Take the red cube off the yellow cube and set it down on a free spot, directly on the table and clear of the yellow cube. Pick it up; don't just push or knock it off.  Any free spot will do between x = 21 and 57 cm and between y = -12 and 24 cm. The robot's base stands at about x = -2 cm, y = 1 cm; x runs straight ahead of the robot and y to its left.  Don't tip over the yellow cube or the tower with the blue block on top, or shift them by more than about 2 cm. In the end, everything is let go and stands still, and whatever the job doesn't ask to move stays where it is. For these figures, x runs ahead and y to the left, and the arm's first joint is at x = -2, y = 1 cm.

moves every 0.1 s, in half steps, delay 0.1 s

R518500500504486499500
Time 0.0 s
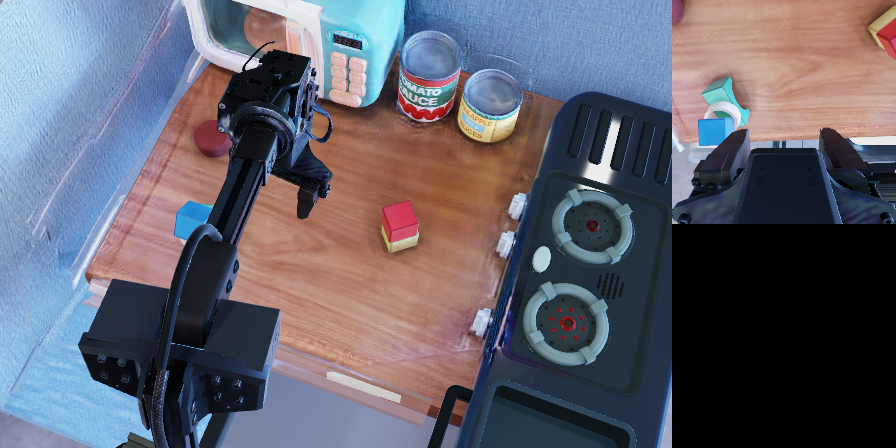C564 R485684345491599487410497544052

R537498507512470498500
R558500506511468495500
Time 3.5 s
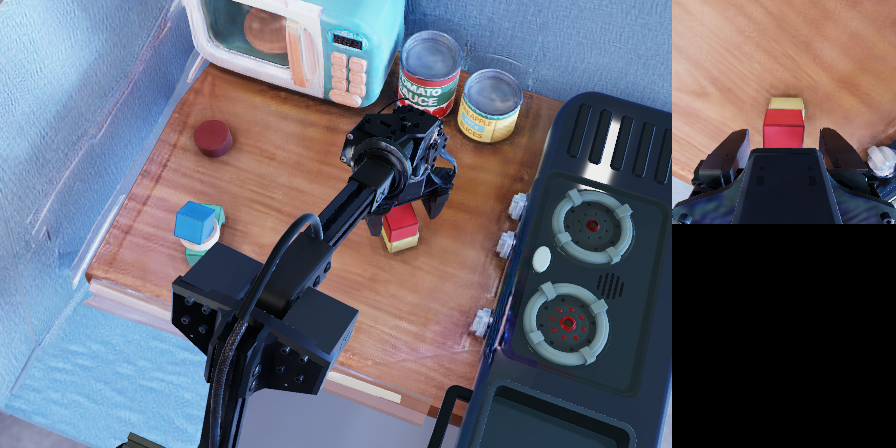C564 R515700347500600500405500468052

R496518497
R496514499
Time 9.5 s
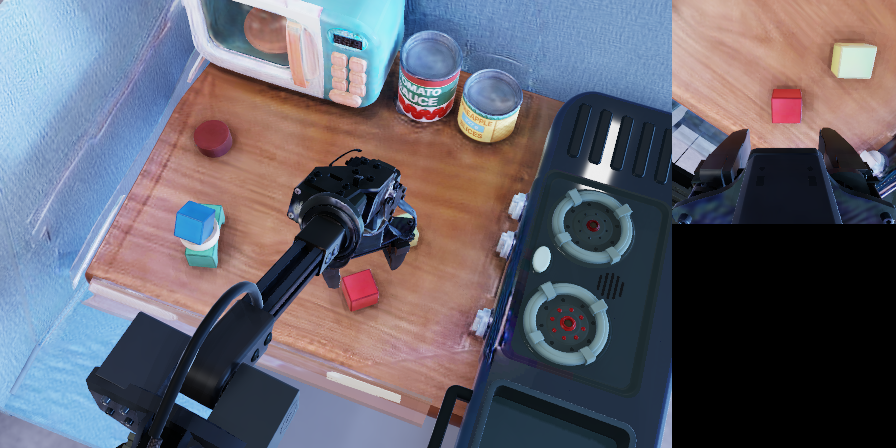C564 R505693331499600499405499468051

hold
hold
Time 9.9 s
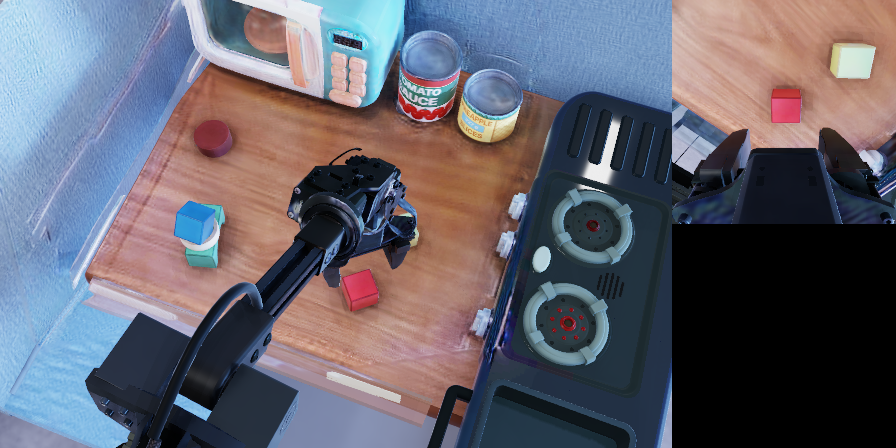C564 R505693331499600499405499468051

hold
hold
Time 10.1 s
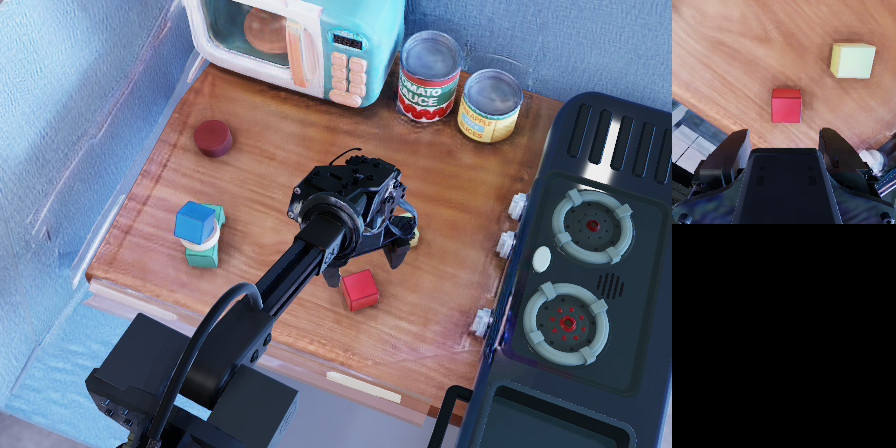C564 R505693330499600499405499468051

hold
hold
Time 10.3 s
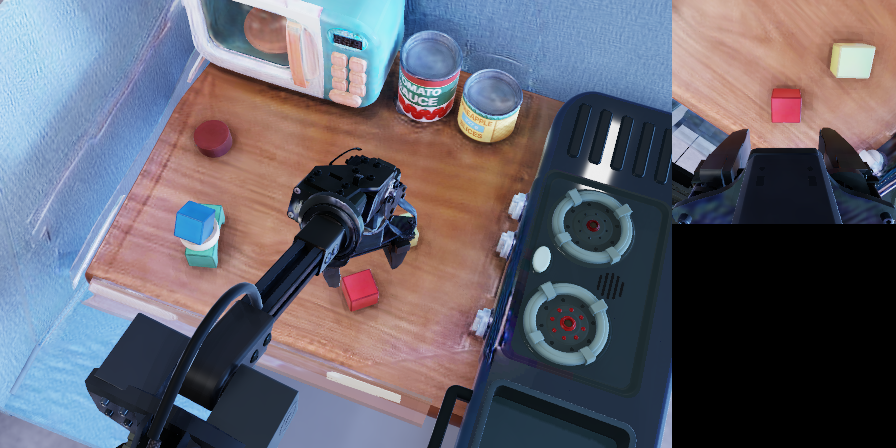C564 R505693331499600499405499468051

hold
hold
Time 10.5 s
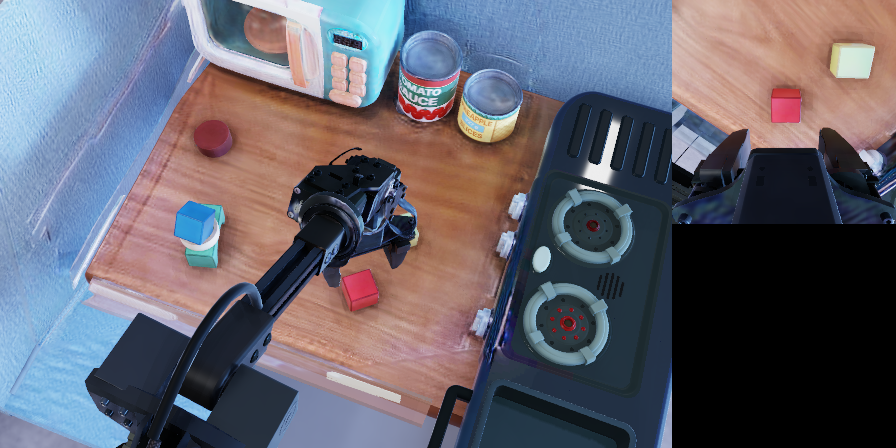C564 R505693331499600499405499468051

hold
hold
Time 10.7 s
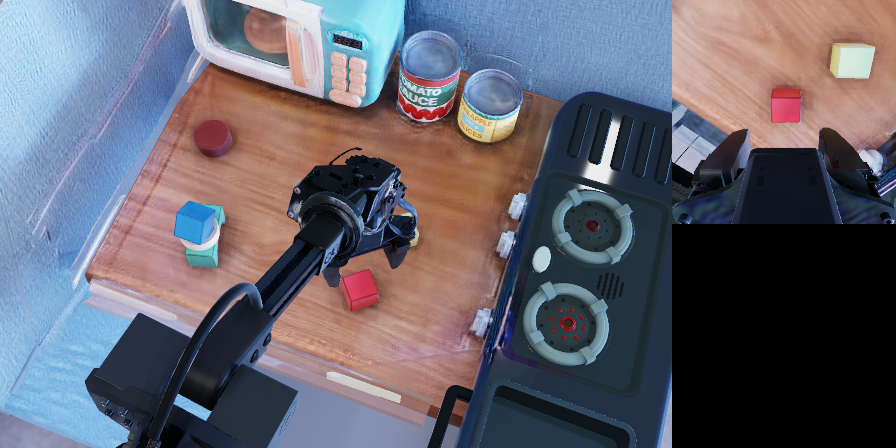C564 R505693331499600499405499468051

done
